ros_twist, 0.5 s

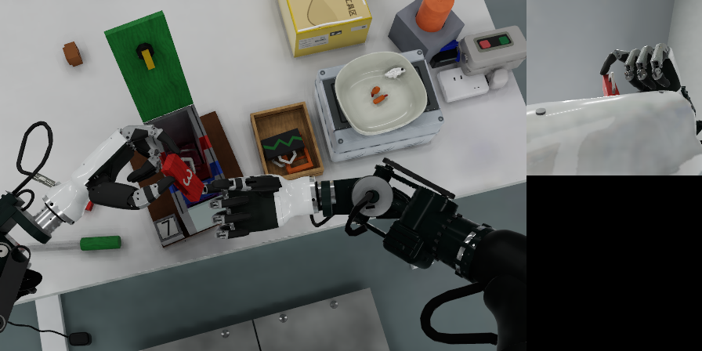R 410 2 260, 37 61 70, 17 70 -70, 42, tips -27 118 161, -31 181 177, -33 125 126, -53 131 115, -72 137 105. L 434 34 313, -39 -87 30, 92 -39 8, 29, tips 29 117 194, 31 183 204, 39 130 153, 60 135 147, 81 139 140. Camera 155 -14 1118, 28 -7 -96, -25 -97 0

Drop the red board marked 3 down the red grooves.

right_twist: {linear: {x: 0.007, y: 0.018, z: 0.020}, angular: {x: 0.02, y: 0.02, z: -0.01}}
right_gripper: {position: 0.000}
right_thumb: {thumb_x: 0.002, thumb_y: 0.020, thumb_z: -0.007}
right_index: {index_x: -0.003, index_y: -0.031, index_z: -0.002}
right_middle: {middle_x: 0.000, middle_y: 0.000, middle_z: 0.000}
right_ring: {ring_x: 0.000, ring_y: 0.000, ring_z: 0.000}
right_little: {little_x: 0.000, little_y: 0.000, little_z: 0.000}
left_twist: {linear: {x: 0.000, y: 0.000, z: 0.001}, angular: {x: 0.00, y: 0.00, z: 0.00}}
left_gripper: {position: 0.007}
left_thumb: {thumb_x: 0.000, thumb_y: 0.000, thumb_z: 0.000}
left_index: {index_x: 0.000, index_y: 0.000, index_z: 0.000}
left_middle: {middle_x: 0.000, middle_y: 0.000, middle_z: 0.000}
left_ring: {ring_x: 0.000, ring_y: 0.000, ring_z: 0.000}
left_little: {little_x: 0.000, little_y: 0.000, little_z: 0.000}
